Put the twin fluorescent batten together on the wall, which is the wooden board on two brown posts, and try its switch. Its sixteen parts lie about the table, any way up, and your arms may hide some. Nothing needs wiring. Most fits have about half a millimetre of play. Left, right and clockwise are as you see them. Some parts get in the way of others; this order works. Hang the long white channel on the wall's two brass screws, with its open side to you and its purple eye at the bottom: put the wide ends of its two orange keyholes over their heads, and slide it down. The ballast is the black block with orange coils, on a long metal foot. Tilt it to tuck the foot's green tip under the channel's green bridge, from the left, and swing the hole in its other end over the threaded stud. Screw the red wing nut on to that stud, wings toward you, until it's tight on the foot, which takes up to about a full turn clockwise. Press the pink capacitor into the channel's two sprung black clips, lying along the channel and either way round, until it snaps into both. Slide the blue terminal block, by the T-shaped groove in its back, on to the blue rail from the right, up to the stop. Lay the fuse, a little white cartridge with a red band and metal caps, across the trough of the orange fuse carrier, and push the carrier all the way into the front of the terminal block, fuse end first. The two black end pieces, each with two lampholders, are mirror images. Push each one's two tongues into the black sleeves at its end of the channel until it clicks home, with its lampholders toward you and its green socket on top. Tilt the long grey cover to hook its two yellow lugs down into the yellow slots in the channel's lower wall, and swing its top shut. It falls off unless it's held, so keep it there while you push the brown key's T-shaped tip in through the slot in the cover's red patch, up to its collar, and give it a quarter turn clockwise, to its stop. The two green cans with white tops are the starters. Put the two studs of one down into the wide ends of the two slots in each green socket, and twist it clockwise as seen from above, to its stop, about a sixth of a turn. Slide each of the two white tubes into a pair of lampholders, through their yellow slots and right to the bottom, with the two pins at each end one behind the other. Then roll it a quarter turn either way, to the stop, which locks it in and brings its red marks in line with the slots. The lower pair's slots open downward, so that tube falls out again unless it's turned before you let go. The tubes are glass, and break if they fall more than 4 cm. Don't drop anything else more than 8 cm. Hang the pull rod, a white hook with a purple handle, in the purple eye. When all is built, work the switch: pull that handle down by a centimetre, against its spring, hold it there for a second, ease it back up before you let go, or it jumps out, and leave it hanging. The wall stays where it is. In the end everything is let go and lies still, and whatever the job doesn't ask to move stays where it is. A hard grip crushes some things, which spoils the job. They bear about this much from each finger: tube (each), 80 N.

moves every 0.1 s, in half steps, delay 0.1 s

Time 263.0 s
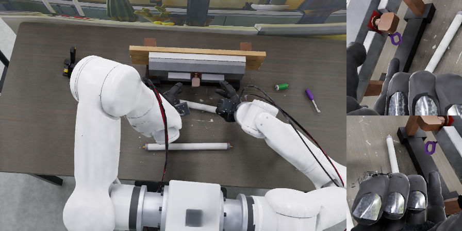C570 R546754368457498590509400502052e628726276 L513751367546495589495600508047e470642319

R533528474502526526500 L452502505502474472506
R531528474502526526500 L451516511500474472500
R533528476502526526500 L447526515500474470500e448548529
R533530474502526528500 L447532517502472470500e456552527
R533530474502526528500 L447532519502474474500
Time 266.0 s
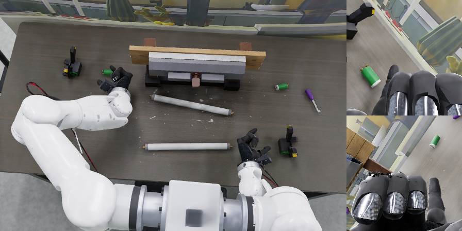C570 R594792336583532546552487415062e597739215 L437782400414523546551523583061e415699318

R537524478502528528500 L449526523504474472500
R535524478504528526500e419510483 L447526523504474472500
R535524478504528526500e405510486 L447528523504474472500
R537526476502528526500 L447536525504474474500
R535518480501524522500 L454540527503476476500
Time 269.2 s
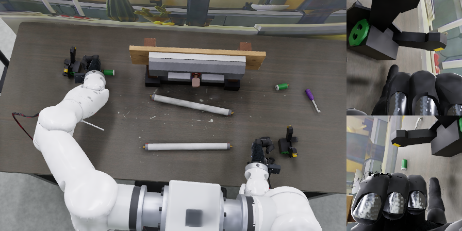C570 R606800328578560519521504402062e557742213 L406802415421560514517500599061e422716317

L484504501
L486504503
L488504503
L486504503
L490504501
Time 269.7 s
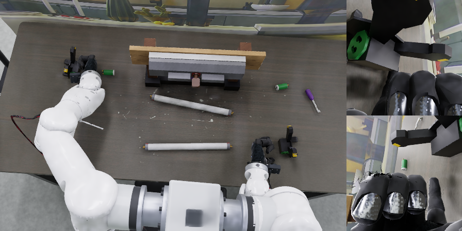C570 R606800328578560519521504402062e557742213 L401803416421560513517500599061e422717317

L496502500
hold
hold
hold
L500500500498500500460
L500500500498500500460
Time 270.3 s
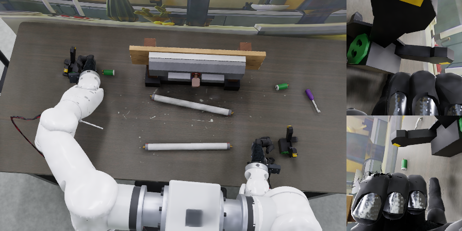C570 R606800328578560519521504402062e557742213 L401804416421560513517500599052e422717317

L500500502500500500460
L500500502500500500460
L500500500500500500460
L500482500
L498464500
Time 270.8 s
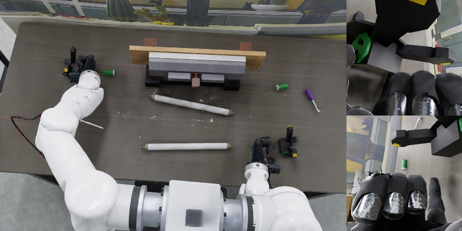C570 R606800328578560519521504402062e557742213 L401803416422561513517501599052e422716317

L498450502
L498450502
L500470504
L500488504
hold
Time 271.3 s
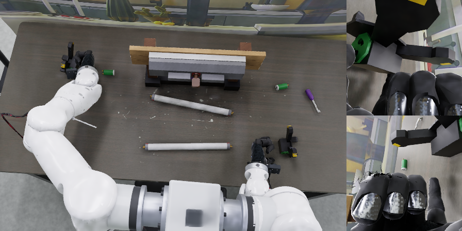C570 R606800328578560519521504402062e557742213 L401795416422561513517500599052e416710315

hold
L513486477501510512490
L525472454501518522490
L525478456501516516490
L528476458501516516490
L531468452503518522490
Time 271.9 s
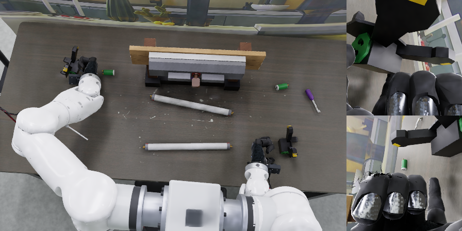C570 R606800328578560519521504402062e557742213 L406790408416549523528502596052e410705312

L526476458501514518490
L528478458501516518490
L531468452501520522490
L523478457501514516490
L526476458501516518490
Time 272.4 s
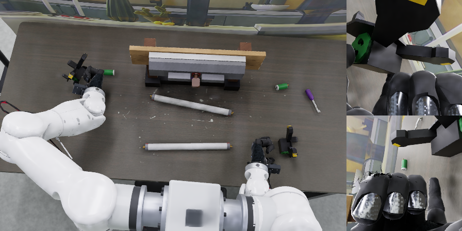C570 R606800328578560519521504402062e557742213 L412784397413534535540507591052e405700307

L531468452501520524490
L522480463501514516490
L524480467501516518490
L530470462502522526490e480492471
L532472460500524528490e478492467
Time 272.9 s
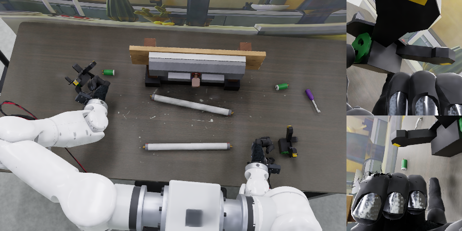C570 R606800328578560519521504402062e557742213 L420776387416515552554516583052e401697302

L530476466500522528490
L530478472500524528490
L531476476500526526490
L527478476498524526490
L527476478498524528490
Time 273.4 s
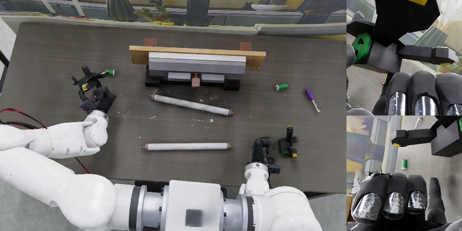C570 R606800328578560519521504402062e557742213 L428770380428495570565532569052e397694296

L529476480500524528490
L529476480500524528490
L529478482500526528490
L525478486500526526490
L523480489500524526490
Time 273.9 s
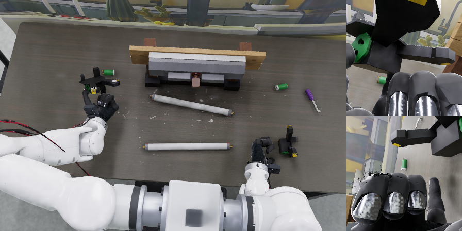C570 R606800328578560519521504402062e557742213 L436765375451480585569550552052e394690289

L523480491500524528490
L526480494500524528490
L524480497500524526490
L526478496500526526490
L526476498500528530490e530416560
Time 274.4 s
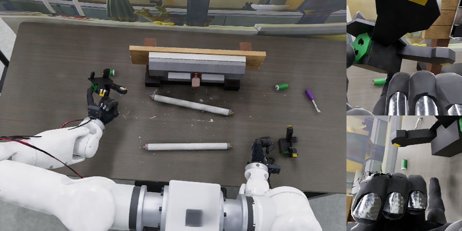C570 R606800328578560519521504402062e557742213 L442762373474473593566565538052e393685286

L524476499500528530490
L524478499500526530490
L524484501500526528490e553426557
L526486504500528528490e564428560
L525488511498528528490
